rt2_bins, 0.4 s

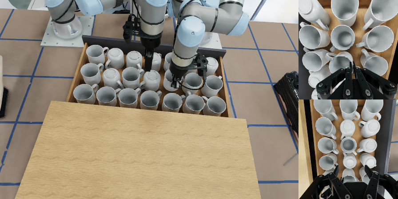R 355 61 182, 0 0 -100, -100 9 0, 87. L 409 175 108, -5 1 -100, 100 -3 -5, 8. Camera 878 14 795, -49 7 -87, 2 100 7

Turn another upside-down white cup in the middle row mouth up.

0 129 129 125 128 128 128 0 128 128 125 128 128 128 255
